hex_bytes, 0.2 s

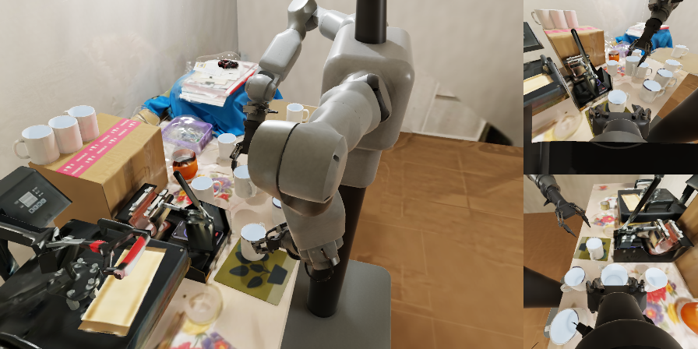R -53 781 963, -16 80 -57, -96 1 28, 78. L 15 786 699, -41 65 63, 84 0 54, 88. Camera 918, 0 62 78, 100 -1 0

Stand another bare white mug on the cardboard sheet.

85F7E65DD7B6819873973800800800800800800000
